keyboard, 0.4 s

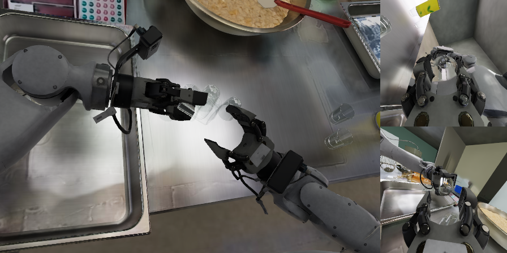R 182 459 222, -85 -36 38, 51 -37 78, 70. L 134 452 257, 100 2 -1, 1 -97 -25, 52. Camera 704, 24 88 41, 96 -26 0

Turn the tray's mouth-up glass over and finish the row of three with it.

R> a20 r3 w12 q1 L> f1 x6
